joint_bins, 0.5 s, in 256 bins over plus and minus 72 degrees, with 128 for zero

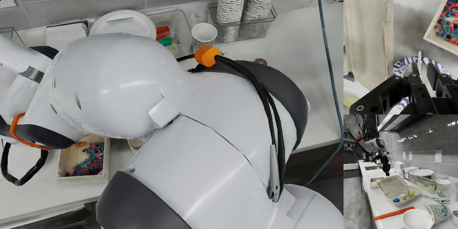R joints 21 15 1 -114 -22 118 36, 540 149 110, -3 -35 -94, 3 94 -35, 20. Camera 86 132 802, 45 -22 -86, -45 -89 0

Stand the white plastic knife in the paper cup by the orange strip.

127 131 127 124 127 135 129 59
